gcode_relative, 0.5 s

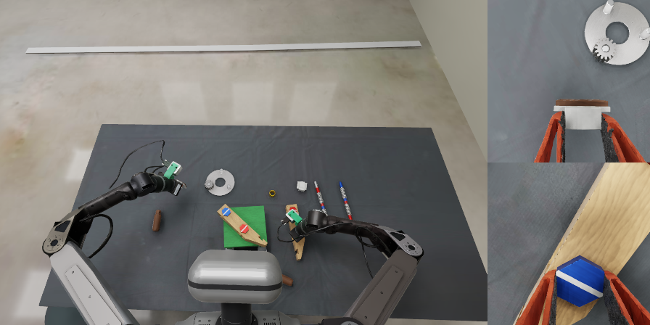R 370 -239 51, 12 10 -99, 60 -80 -1, 32. L 542 261 184, 42 -26 -87, -52 -85 0, 25. Camera 52 -24 1212, 50 1 -87, -1 -100 -2

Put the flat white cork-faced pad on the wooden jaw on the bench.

T1 G91 G1 X0.0 Y0.0 Z0.0 A0.0 B0.0 C0.0 S0.0
T2 G91 G1 X-12.1 Y-19.5 Z17.1 A-0.1 B-0.3 C-1.2 S0.0
